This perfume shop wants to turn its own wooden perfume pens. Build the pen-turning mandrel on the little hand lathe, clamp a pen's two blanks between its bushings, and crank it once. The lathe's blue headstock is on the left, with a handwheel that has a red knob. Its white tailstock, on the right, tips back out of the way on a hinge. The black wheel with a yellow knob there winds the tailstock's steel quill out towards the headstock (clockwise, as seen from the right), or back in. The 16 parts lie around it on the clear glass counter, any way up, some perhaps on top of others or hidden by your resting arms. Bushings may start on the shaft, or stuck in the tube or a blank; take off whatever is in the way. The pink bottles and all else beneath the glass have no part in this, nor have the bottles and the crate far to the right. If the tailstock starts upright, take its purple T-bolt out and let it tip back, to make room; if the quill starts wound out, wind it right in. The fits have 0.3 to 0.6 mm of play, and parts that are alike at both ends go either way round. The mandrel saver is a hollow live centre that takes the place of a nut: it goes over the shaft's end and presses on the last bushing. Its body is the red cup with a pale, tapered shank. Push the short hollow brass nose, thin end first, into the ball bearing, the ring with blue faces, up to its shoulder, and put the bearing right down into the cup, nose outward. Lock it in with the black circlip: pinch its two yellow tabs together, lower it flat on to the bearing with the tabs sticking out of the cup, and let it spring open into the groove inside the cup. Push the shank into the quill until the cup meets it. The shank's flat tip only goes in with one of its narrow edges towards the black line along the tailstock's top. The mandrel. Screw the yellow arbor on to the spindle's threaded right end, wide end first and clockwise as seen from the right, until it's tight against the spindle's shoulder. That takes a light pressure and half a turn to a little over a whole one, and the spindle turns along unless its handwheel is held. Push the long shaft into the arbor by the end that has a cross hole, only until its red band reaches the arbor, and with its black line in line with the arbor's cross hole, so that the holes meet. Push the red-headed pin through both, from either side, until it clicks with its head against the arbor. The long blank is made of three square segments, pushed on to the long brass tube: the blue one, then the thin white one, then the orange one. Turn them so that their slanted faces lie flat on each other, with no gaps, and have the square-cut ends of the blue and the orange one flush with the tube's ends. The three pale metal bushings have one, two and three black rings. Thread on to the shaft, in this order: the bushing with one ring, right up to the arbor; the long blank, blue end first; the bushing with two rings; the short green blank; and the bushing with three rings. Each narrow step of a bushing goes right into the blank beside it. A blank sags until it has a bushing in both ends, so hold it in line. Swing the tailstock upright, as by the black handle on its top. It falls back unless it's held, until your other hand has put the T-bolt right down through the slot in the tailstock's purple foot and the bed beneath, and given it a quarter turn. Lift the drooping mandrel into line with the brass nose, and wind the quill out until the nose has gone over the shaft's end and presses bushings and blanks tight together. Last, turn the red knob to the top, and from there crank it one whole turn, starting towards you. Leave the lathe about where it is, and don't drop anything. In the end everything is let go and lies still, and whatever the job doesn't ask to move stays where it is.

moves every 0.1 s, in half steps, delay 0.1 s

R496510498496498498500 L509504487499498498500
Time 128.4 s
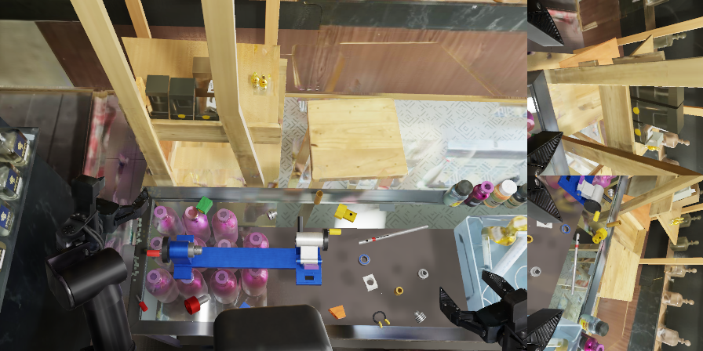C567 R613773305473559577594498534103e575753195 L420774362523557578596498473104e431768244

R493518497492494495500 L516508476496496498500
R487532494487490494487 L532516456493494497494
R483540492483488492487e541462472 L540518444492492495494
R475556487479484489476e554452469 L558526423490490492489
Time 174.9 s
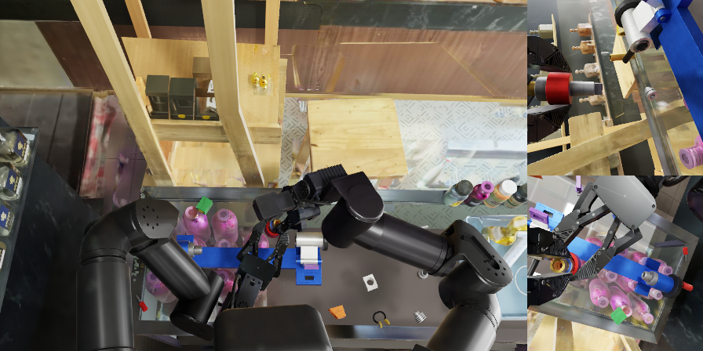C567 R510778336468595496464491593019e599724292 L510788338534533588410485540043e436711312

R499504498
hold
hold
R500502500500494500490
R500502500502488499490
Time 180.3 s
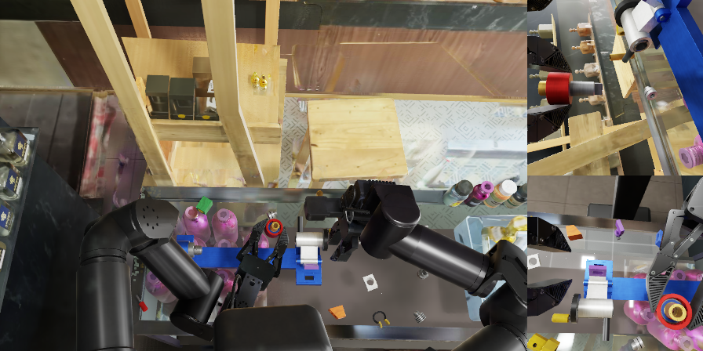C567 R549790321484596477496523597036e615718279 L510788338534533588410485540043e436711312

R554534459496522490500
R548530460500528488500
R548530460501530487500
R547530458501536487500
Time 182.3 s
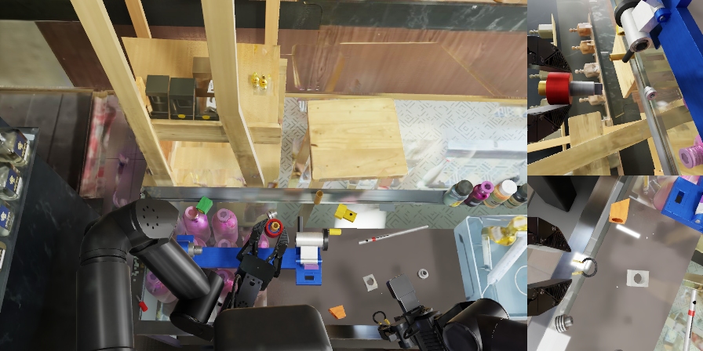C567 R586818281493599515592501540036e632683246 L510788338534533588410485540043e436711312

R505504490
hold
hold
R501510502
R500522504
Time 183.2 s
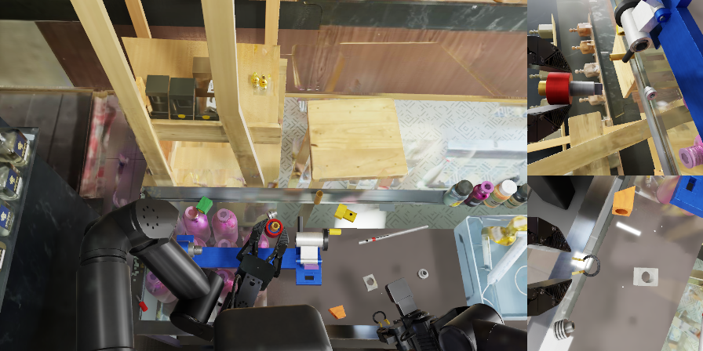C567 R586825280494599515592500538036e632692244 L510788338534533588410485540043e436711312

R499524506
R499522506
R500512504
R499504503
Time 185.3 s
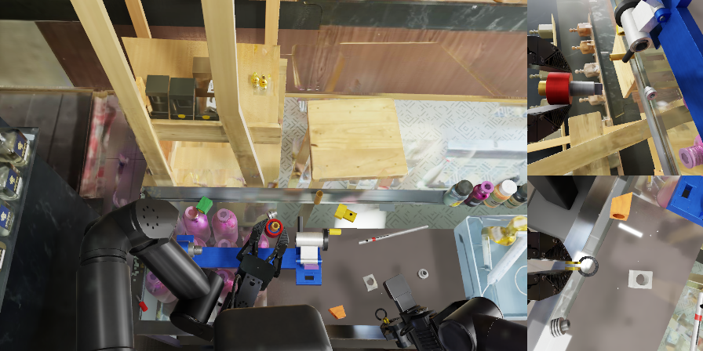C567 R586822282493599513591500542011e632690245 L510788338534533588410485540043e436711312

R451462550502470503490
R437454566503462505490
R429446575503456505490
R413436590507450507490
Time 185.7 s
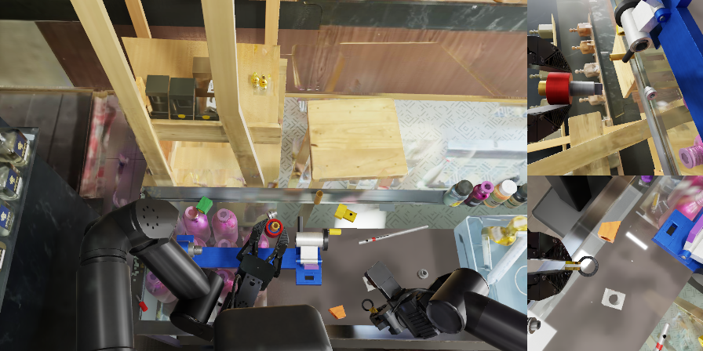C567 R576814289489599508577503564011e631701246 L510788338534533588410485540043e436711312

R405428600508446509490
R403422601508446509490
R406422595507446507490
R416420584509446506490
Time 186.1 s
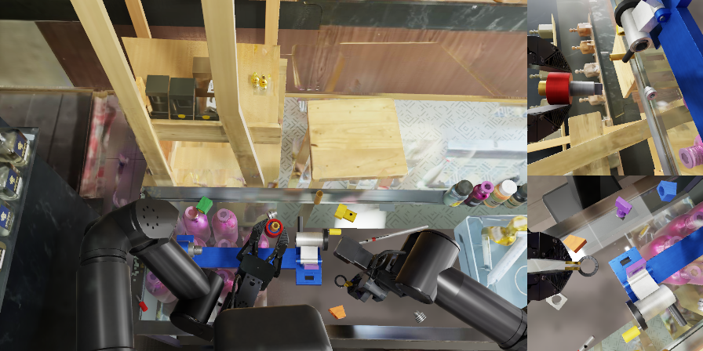C567 R558802305481598504548506587011e625720257 L510788338534533588410485540043e436711312

R421418578509448506490
R428418574509450506490
R433420573509454506490
R443428564508460505490
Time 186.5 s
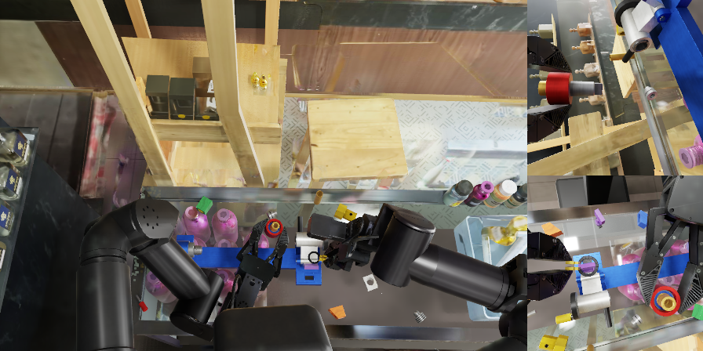C567 R544788317475597500517504598011e620714273 L510788338534533588410485540043e436711312

R450436555508466505490
R458452546508472505490
R465464541505476504490
R464478537505476504490
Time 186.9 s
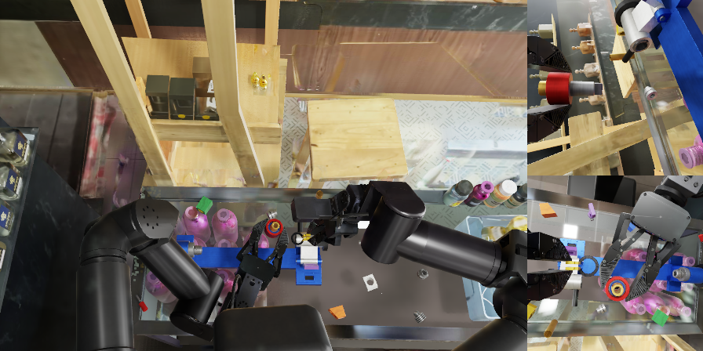C567 R532775329471596497489500599011e615706284 L510788338534533588410485540043e436711312

R463486540505476504490
R461496536503474505490
R462502538505474504490
R471508530505482504490
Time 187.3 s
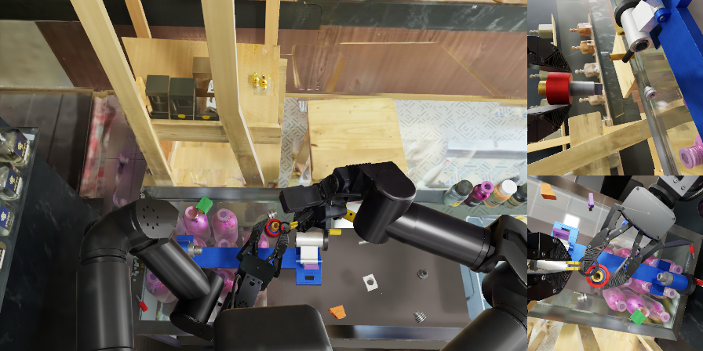C567 R524773336468595495471496596011e611706289 L510788338534533588410485540043e436711312

R478510521502488503490
R489520512501494502490
R492528503
R497520499
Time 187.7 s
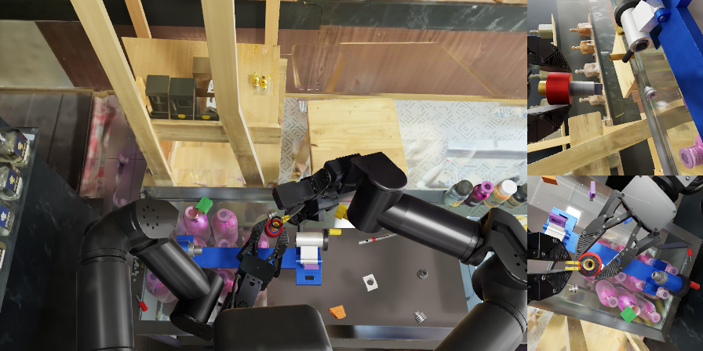C567 R520776340467594494464493593011e607707292 L510788338534533588410485540043e436711312

R499508498
hold
hold
R500502500500500493490
R499506498502500485490
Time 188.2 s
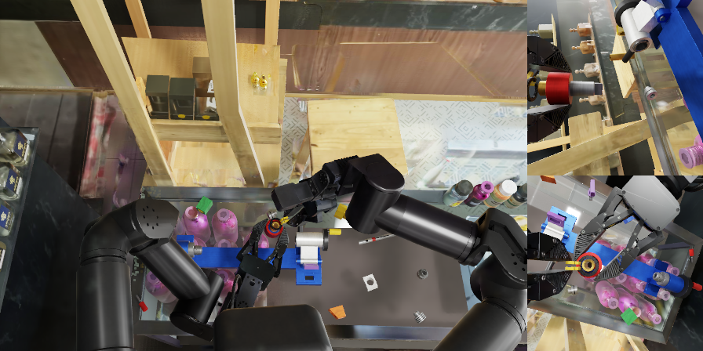C567 R520777340468594494464494593011e607708293 L510788338534533588410485540043e436711312

R496502498501500487490
R496500498
hold
hold
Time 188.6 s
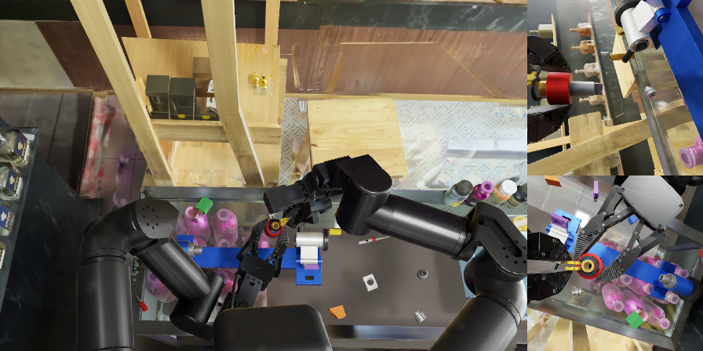C567 R519778339474596494464496593011e604707295 L510788338534533588410485540043e436711312

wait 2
R503498501498500501490
R503502501
R500504500
R500508500
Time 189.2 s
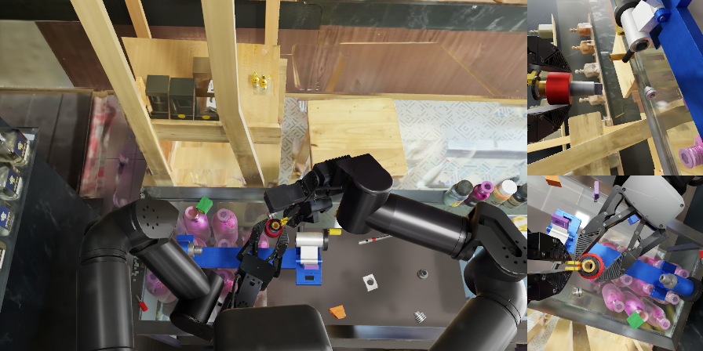C567 R519778340474596494464496593011e604707295 L510788338534533588410485540043e436711312

R497508499
R497508499
R497508499
R500508500
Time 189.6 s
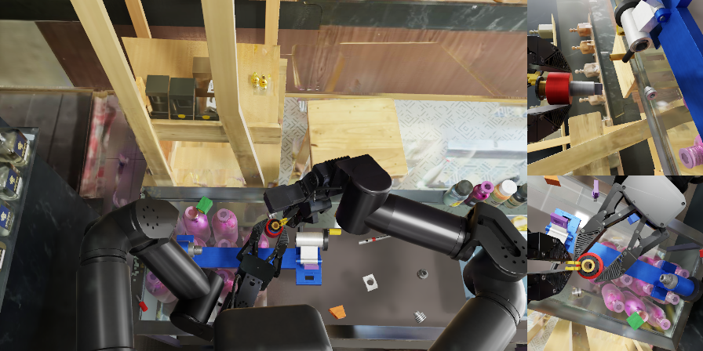C567 R519779340474596494464496593011e604707295 L510788338534533588410485540043e436711312

R499510498
R499508498
R499504498
hold
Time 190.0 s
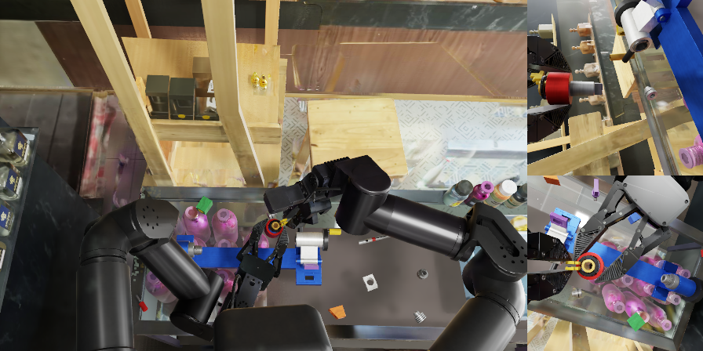C567 R519781340474596494464496593011e604708295 L510788338534533588410485540043e436711312

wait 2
R497504499
R497508499
R499510498
R499508498
R499506498
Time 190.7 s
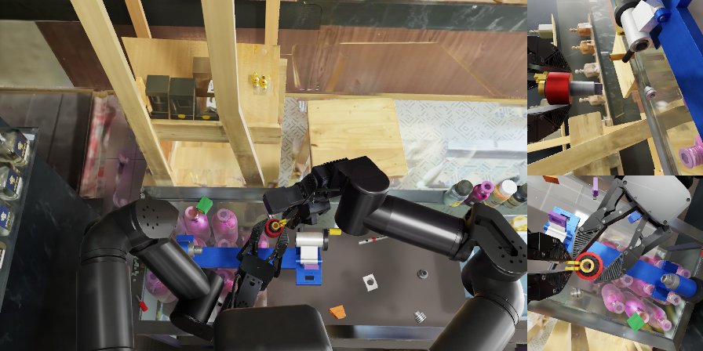C567 R519782340473596494464496593011e603709295 L510788338534533588410485540043e436711312

R498508501
R500510500
R500508500
hold
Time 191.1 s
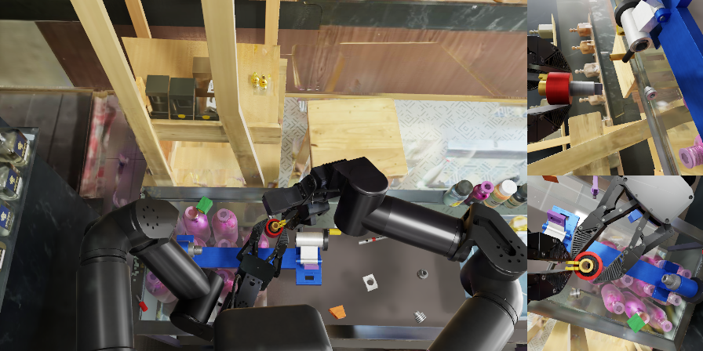C567 R518783340473596494464496593011e603709295 L510788338534533588410485540043e436711312

hold
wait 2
R500500500500500500521
R500500500500500500521
R500500500500500500518
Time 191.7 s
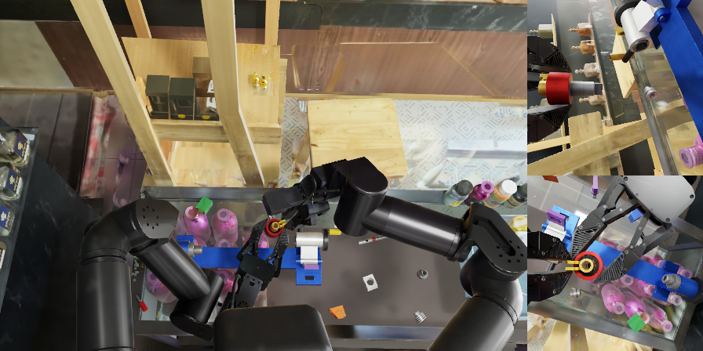C567 R518784340473596494464496593019e603709295 L510788338534533588410485540043e436711312

R500500500500500500507
hold
hold
hold
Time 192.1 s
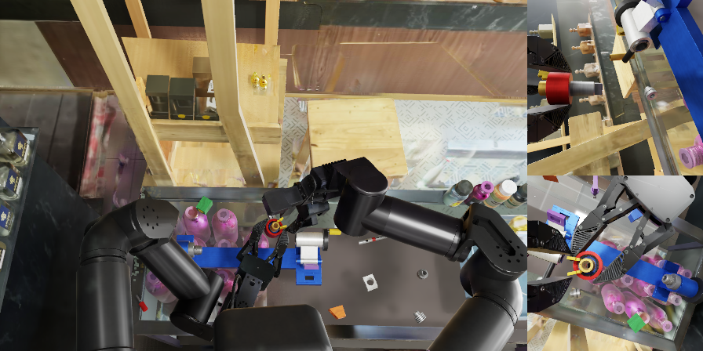C567 R518784340473596494464496593031e603709295 L510788338534533588410485540043e435711312

R504486500 L500504500495496496490
R507472500 L498508501490494492490
R512458504 L497516499482490483490e453534482
R513452506 L493522500476486477490e441542478
R515462509498502501500 L487532499467480471490
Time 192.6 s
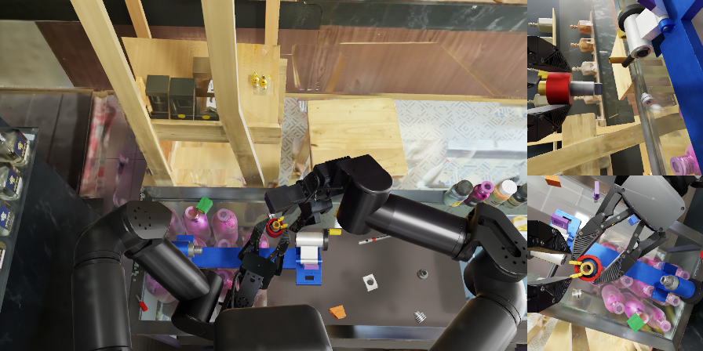C567 R520779340474596493463497593031e604707295 L511789339533537587407495537043e431714310

R515474509497504502500 L492534498463478467490
R520498513495508503500 L493536497458476463490
R525512517494510502500 L493538497457474461490
R535532518488516503500 L492538498457472461490
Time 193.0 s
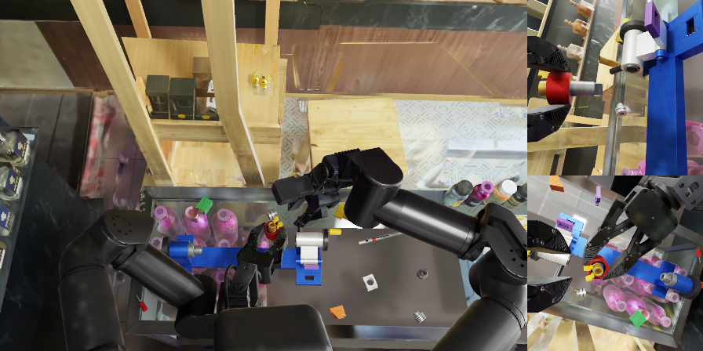C567 R523776342472596491466499594031e606706294 L510796339531552579406526520043e423721306

R541544519484518505500 L493538497455470462490e456538464
R552558526482524505506 L493536497457466466490
R557566530478526507506 L492536498455464467490
R564574533475530506507e489548493 L495536496456462468490
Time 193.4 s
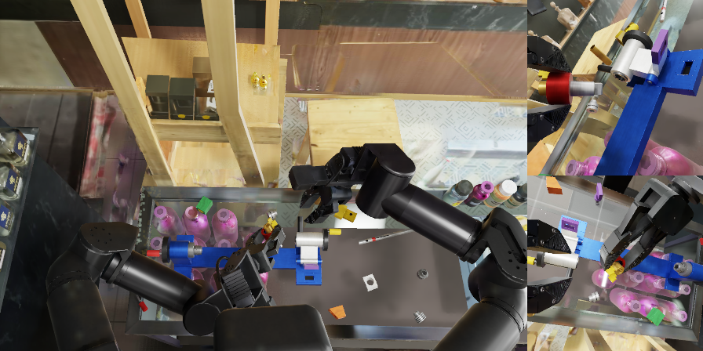C567 R532785346467593484479509597033e606710292 L508804339530568567415551487043e416728300

R567580536474532507505e480552498 L494532499457460470490
R560576531475530509505 L498534497459460472490
R556568529478526507500 L496534500459458472490
R544552524482522505500 L496538500459456476490
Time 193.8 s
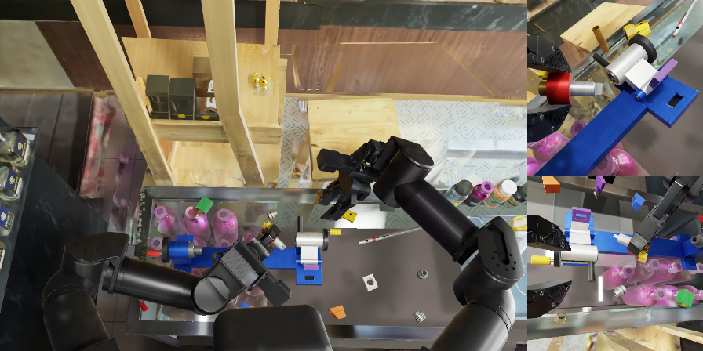C567 R543799352460589477496524597039e603718292 L508810339529579554432556453043e413734295

R536544520483518503500 L494538502458454479490
R525532517490512504500 L499538498459454481490
R517524513492510503500 L500534500461454482490
R509510506497506502500 L501534497463456486490
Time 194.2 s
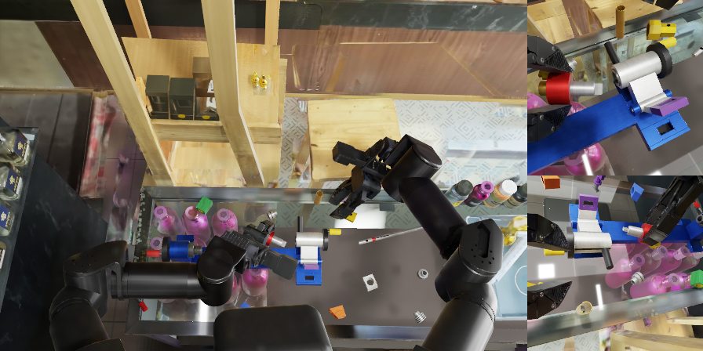C567 R551808356455585473507534594041e596722295 L506818339526589538461546420043e415742289

L501530497465460489490
R498496501 L504526495470468490490
R498496501 L503520498477474491490
L507516496484482493490
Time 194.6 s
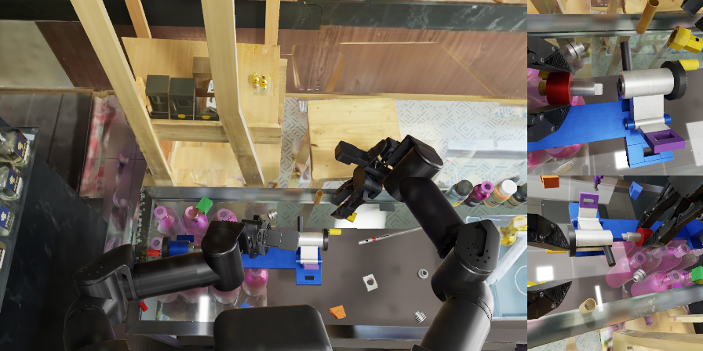C567 R552810356454584472509535593041e595723296 L506824339526594522491525403043e421748286

L510512496488488496490
L521506496493494497490
L527502497
L521502496
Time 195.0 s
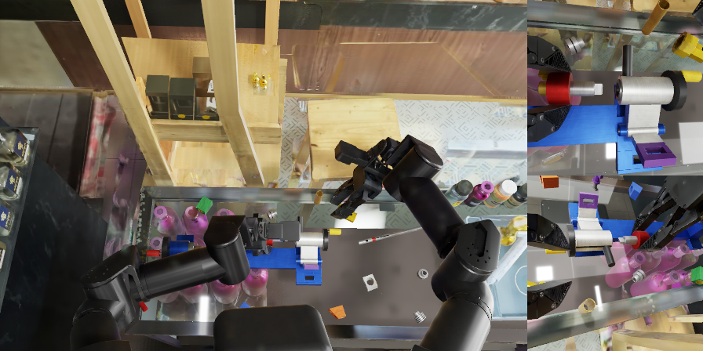C567 R552810357454584472509535593041e595723296 L507826339526595517499518402043e425750286

L510502496
hold
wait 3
L512502497
L522502498501500502490
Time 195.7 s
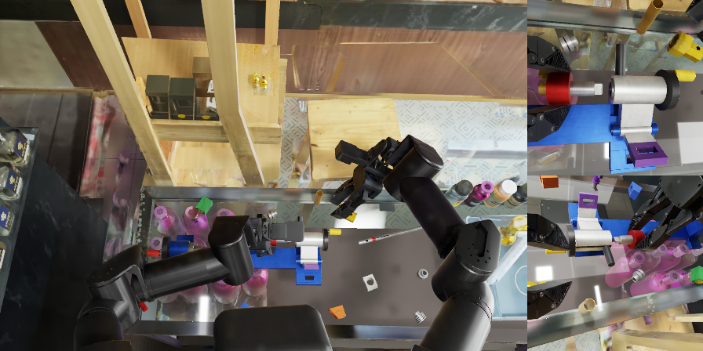C567 R552809357453584473509535593041e595723296 L510826339527595517499518402043e427751286

L521500499
L514498500
L509498504
L511498503
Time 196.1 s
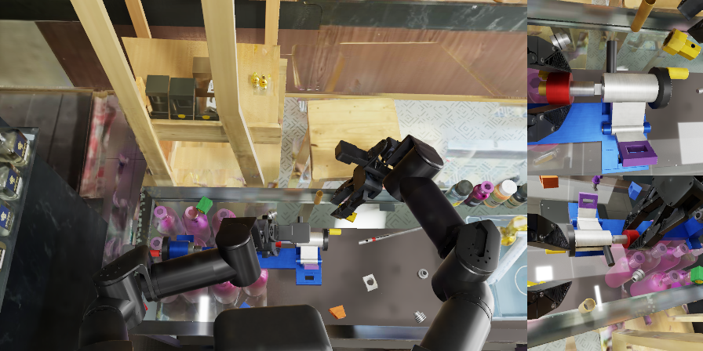C567 R552809357453584473509535593041e595723296 L513826339526595517499518402043e430751287

L510498501
L508498502
L508498502
L511498503
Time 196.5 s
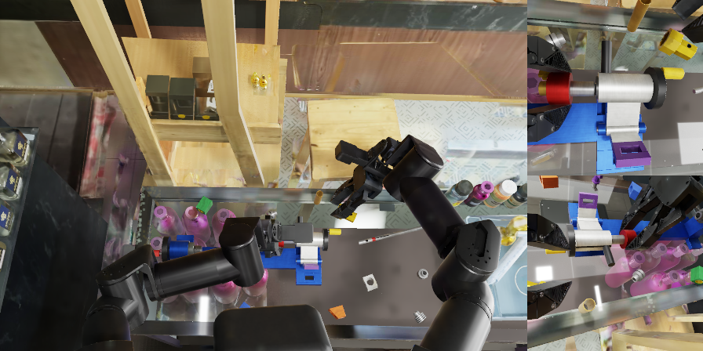C567 R552809357453584473509535593041e595723296 L515826339526595517499518402043e432751287

L513500501
L514500500
L521498499
L519496497
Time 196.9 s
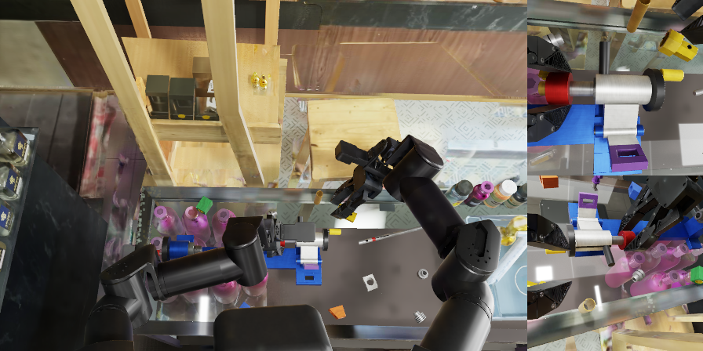C567 R552809357453584473509535593041e595723296 L515827339525595517500518402043e433751287

L518494498
L518492498
L508496497
L508496497
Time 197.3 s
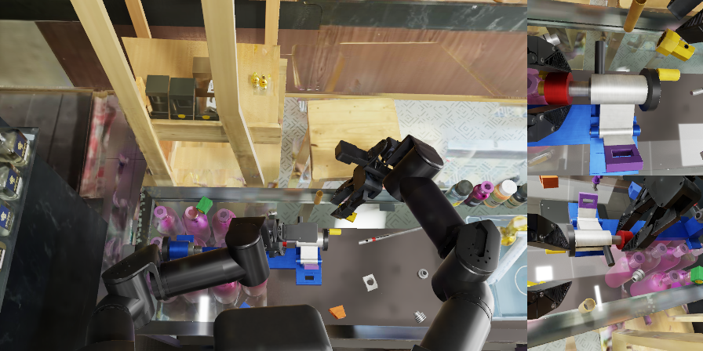C567 R552809357453584473509535593041e595723296 L517826339525595518500518402043e435751288

L508496497
L508496497
L508496497
L508496497
L506496498
L506496498
L504496500
L504496500
L504498500
L504498500
L503498498
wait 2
L509498499500500504490
L516498499501500509490
L516498499500500507490
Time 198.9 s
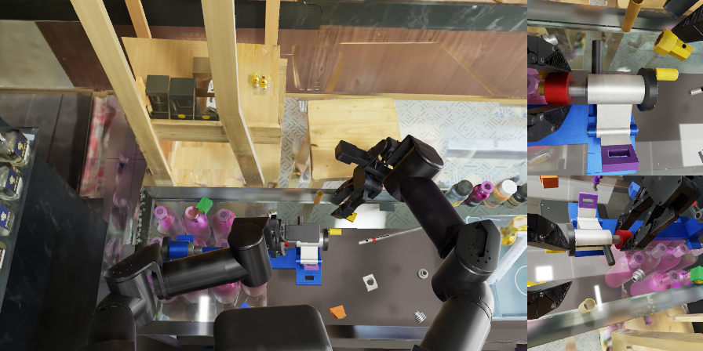C567 R552809357453584473509535593041e595723296 L518826339524595518499519402043e436751288

L512500500499500506490
L511500498499498506490
L509500499
L511502498
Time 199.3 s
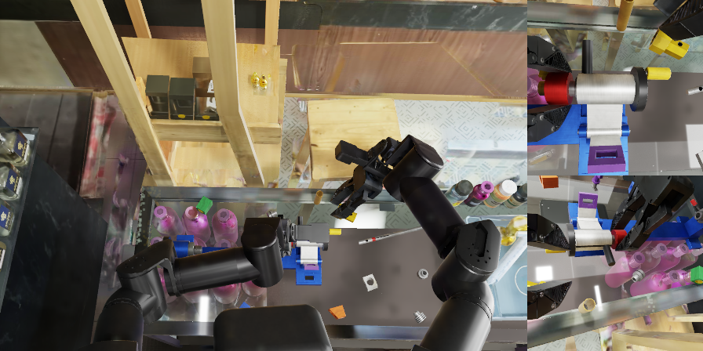C567 R552809357453584473509535593041e595723296 L521826339520596518499519402043e441750290

L512502500
L511500498
L509500499
L509498499
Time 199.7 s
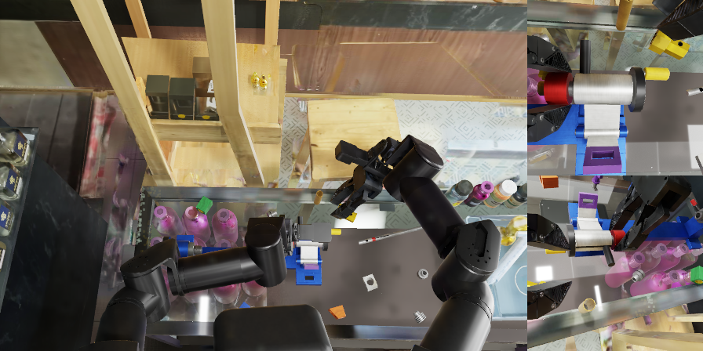C567 R552809357453584473509535593041e595723296 L521826339519597518500518402043e443750290

L509498499
L509500499
L509500499
L509498499
L509498499
L509498499
L509498499
L509498499
L509500499
L509498499
L506500498504502500490
L502500499508502497490
L504500500511502498490
L497504499509500499490
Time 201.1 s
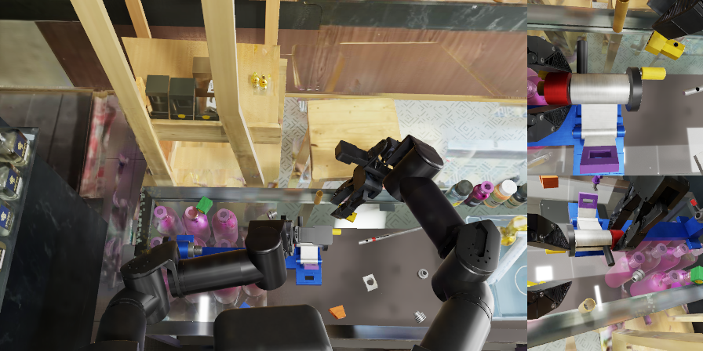C567 R552809357453584473509535593041e595723296 L523826339520596521499522402043e443750289

L497504499506500501490
L497504499506500501490
L499502498498500501490
L499502498493500500490
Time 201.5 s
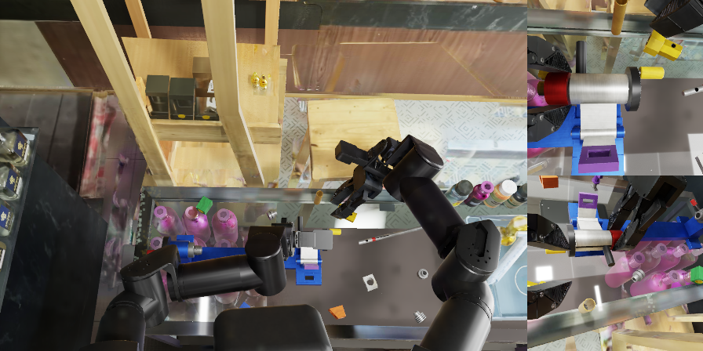C567 R552809357453584473509535593041e595723296 L523826339520595525498526403043e442751288

L499502498488500500490
L501502497487500501490
L502502499496498500490
L503502501503500501490
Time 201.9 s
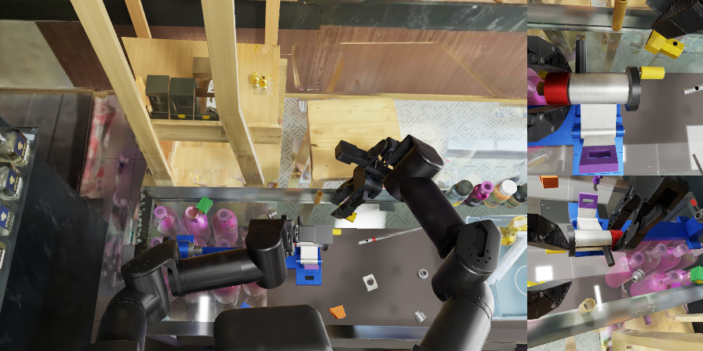C567 R552809357453584473509535593041e595723296 L523826339520596519498520402043e443750290

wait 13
L504502500
L506502498
L506502498
L504502500
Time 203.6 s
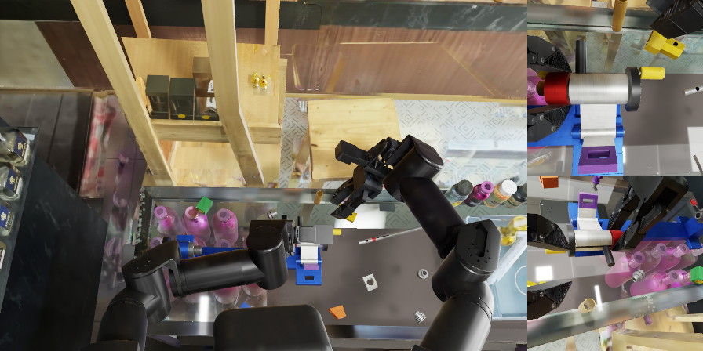C567 R552809357453584473509535593041e595723296 L523826339519596520499521402043e444750290

L504502500
L504502500
L504502500
L504502500
L504502500
L504502500
L504502500
L504502500
L504502500
L504502500
L504502500
L504502500502500499514
L502500499500500500512
L502502499500500500511
L492504503
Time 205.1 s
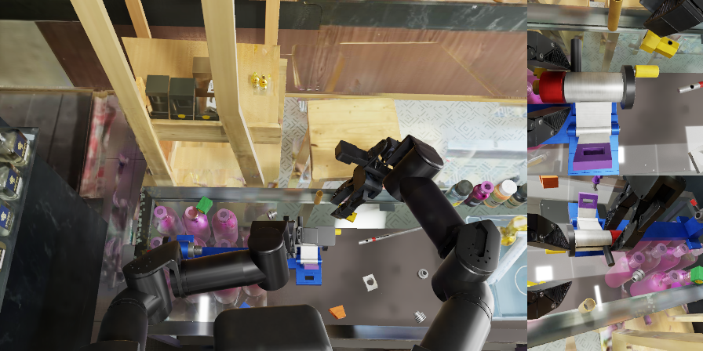C567 R552809357453584473509535593041e595723295 L524825338521596520498521402051e444750290

L490504504
L490504504
L490504504
L490504504
L492504505
L493504504
L492506503
L492504503
L492504503
L492506503
L492506503
R510504501504504500500 L490490499
R519510500509510499500 L488476496
R533518496515518498500 L485462495
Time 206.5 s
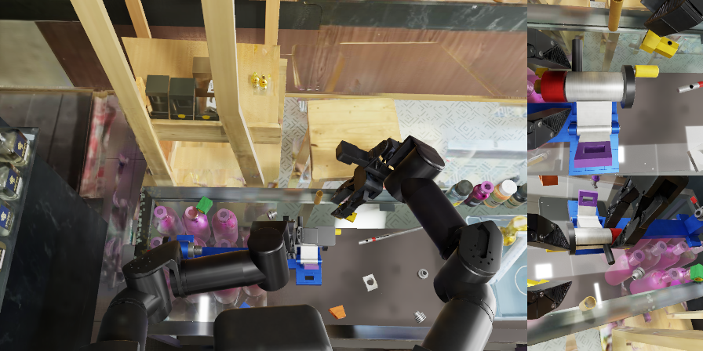C567 R553810357453585476511533594041e598723294 L524824338520596520498521402054e443750290

R541522493519520497500 L480454494
R552526489525526498500 L469462496501500497500
R558530487529530498500 L462472500
R558532483525526498500 L440488498497498495494
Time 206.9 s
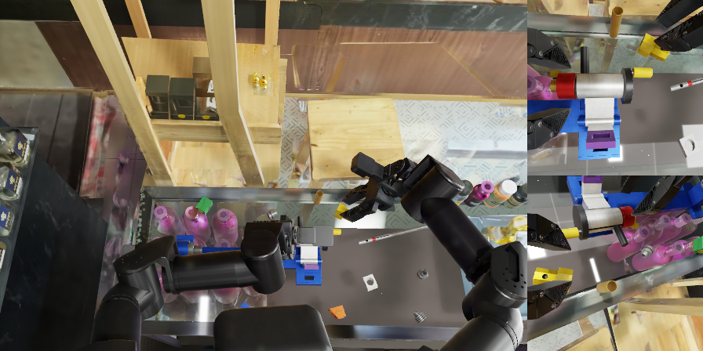C567 R560813358452588496525519595041e609723284 L522816336522595520498521402054e440748292

R549528484521522499500 L429492495496498490494
R533520489516518499500 L401496494494498487489
R524516490512512500500 L387496486491498486492
R507508493506504501500 L367494487490498485491
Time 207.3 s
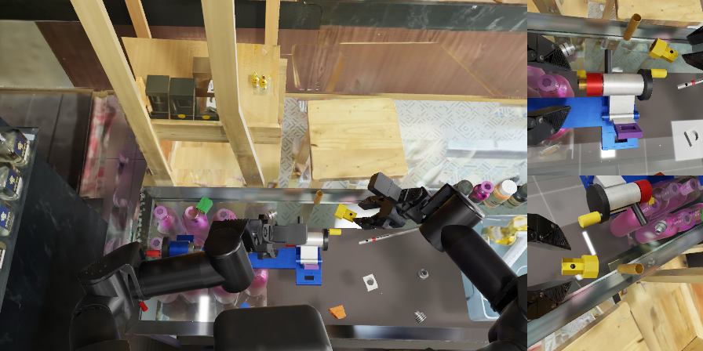C567 R571819357455587520543501590041e619722271 L509812334531593517498519402046e421748286

R503504493 L360492484489498483494
L359494487491496486494e382476402
L373496486493496488500e404470407
L389494482493498488500
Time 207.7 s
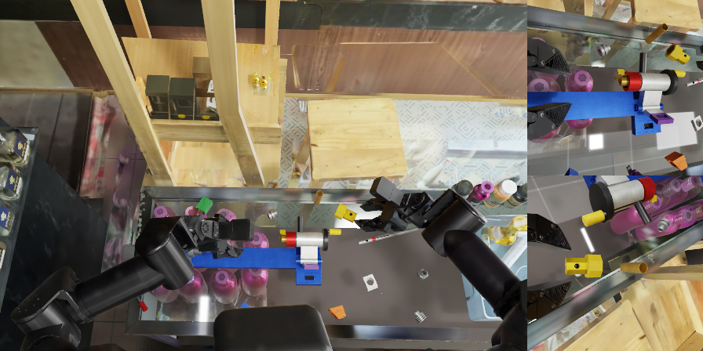C567 R572819356455587522544500590041e620722269 L486807332544589512499514401038e397744270

L395488488492496491500
L402476491493496493500
L408466492495498492500
L411466494496498493500
